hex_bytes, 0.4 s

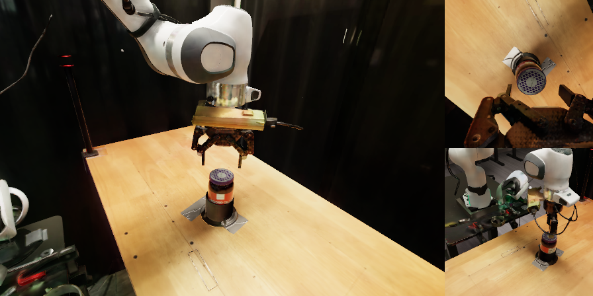R 12 307 483, -1 100 -1, -100 -1 4, 89. Camera 472, 2 47 88, 100 -5 0

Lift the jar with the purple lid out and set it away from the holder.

7FF7FB9E07FA8067FF000
